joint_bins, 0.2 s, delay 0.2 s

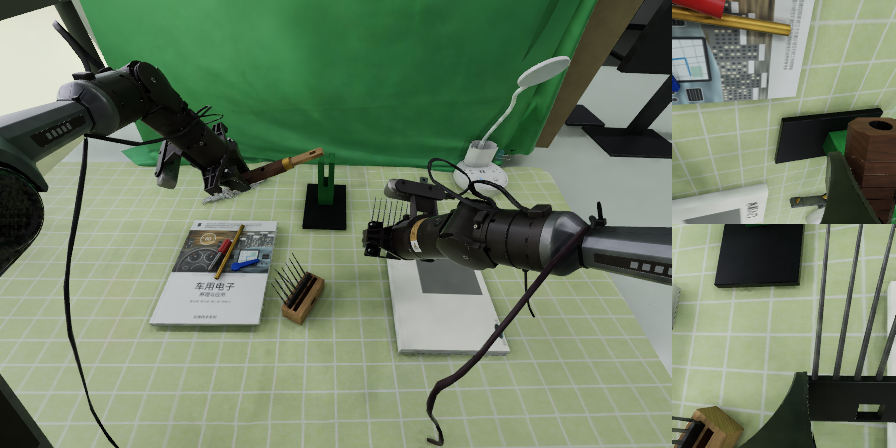R joints 37 98 -56 -25 17 58, 358 -68 89, 55 26 -79, 9 -96 -25, 73. L joints -2 112 -98 -24 63 -87, 461 211 143, 26 -40 -88, 96 12 24, 28. Camera 13 38 515, 67 -2 -74, 1 -100 4

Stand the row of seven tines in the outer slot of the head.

133 131 129 113 116 122 84 128 128 128 128 128 128 0
